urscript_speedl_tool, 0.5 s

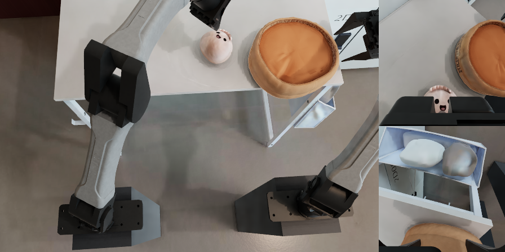R 407 736 462, -35 93 11, 22 20 -95, 74. L 62 672 477, 49 84 24, 67 -19 -72, 0. Camera 789, 0 95 31, 100 0 0

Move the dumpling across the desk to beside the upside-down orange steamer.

speedl(in_tool([0.000, 0.000, 0.000, 0.00, 0.00, 0.00]), a=5) # right
rq_move(1) # right
speedl(in_tool([-0.067, 0.010, 0.085, -0.04, 0.03, 0.27]), a=5) # left
rq_move(255) # left
